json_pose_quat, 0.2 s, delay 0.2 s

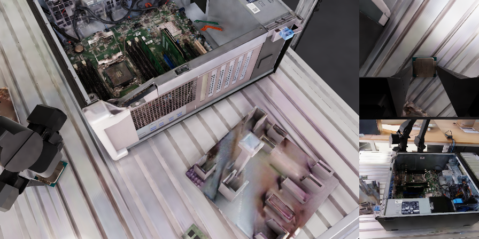R 167 -100 20, 18 -8 -98, -43 -90 0, 50. Camera 411 -284 554, 3 45 -89, 100 -7 0
{"arm": {"position": [0.167, -0.100, 0.020], "rotation": [0.019, 0.971, -0.217, 0.098], "gripper": 0.050}}

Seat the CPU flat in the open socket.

{"arm": {"position": [0.165, -0.099, 0.019], "rotation": [0.020, 0.968, -0.229, 0.099], "gripper": 0.064}}
